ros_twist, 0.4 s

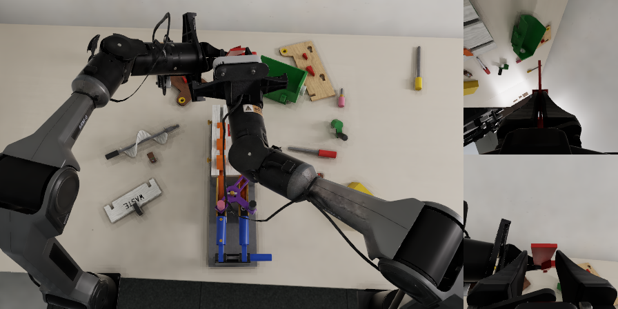R 413 32 298, 97 17 -15, 16 -98 -6, 38. L 449 57 245, 41 -78 -48, 85 13 51, 3. Camera -3 12 840, 38 3 -93, 5 -100 -1

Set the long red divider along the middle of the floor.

right_twist: {linear: {x: 0.002, y: 0.000, z: 0.000}, angular: {x: 0.01, y: 0.00, z: -0.01}}
right_gripper: {position: 0.039}
left_twist: {linear: {x: 0.000, y: 0.000, z: 0.000}, angular: {x: 0.00, y: 0.00, z: 0.00}}
left_gripper: {position: 0.000}
